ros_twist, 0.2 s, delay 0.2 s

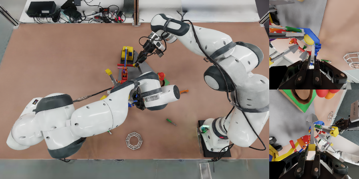R 413 12 215, -56 59 -58, -75 -8 65, 26. L 157 38 162, 9 60 -79, -83 -39 -39, 13. Camera -83 20 1058, 34 0 -94, 0 -100 0

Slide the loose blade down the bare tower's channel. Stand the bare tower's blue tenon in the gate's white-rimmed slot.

right_twist: {linear: {x: 0.000, y: 0.000, z: 0.000}, angular: {x: 0.00, y: 0.00, z: 0.00}}
right_gripper: {position: 0.000}
left_twist: {linear: {x: 0.001, y: 0.001, z: -0.001}, angular: {x: 0.00, y: 0.00, z: 0.00}}
left_gripper: {position: 0.000}
